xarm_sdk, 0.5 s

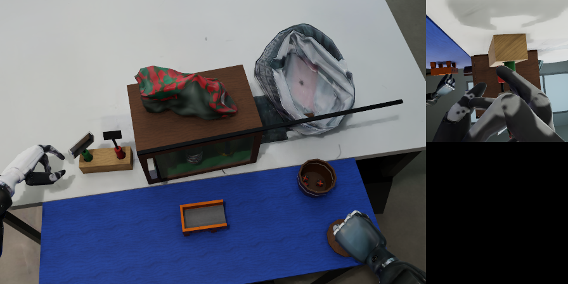R 339 -307 38, 6 4 -100, 73 68 7, 33, tips -74 87 152, -81 139 161, -83 101 130, -110 121 131, -97 103 84. L 579 359 73, 14 -90 -41, 99 11 9, 28, tips 65 97 154, 69 147 160, 74 111 130, 101 133 132, 88 112 84. Camera 140 38 957, 46 -5 -89, -11 -99 0
right.set_servo_cartesian([339.1, -307.1, 38.5, 176.1, 0.6, 133.2])
right.set_gripper_position(336)
right.move_thumb(-74.4, 86.5, 151.9)
right.move_index(-80.9, 139.0, 161.3)
right.move_middle(-82.8, 101.3, 129.7)
right.move_ring(-110.3, 120.9, 130.8)
right.move_little(-96.5, 103.3, 84.4)
left.set_servo_cartesian([579.4, 358.6, 73.2, 167.8, 65.0, 85.2])
left.set_gripper_position(275)
left.move_thumb(65.3, 96.7, 154.5)
left.move_index(69.3, 146.6, 159.8)
left.move_middle(73.8, 110.8, 130.0)
left.move_ring(101.3, 133.0, 132.4)
left.move_little(88.5, 111.9, 83.8)

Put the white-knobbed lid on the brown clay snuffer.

right.set_servo_cartesian([339.5, -304.7, 30.4, 175.7, 0.2, 133.6])
right.set_gripper_position(8)
right.move_thumb(-74.1, 90.2, 150.9)
right.move_index(-80.0, 132.3, 159.9)
right.move_middle(-82.8, 101.3, 129.6)
left.set_servo_cartesian([556.3, 369.5, 81.3, 166.6, 65.5, 82.2])
left.set_gripper_position(328)
left.move_thumb(65.3, 97.0, 154.4)
left.move_index(69.3, 146.1, 159.7)
left.move_middle(73.7, 110.7, 129.9)
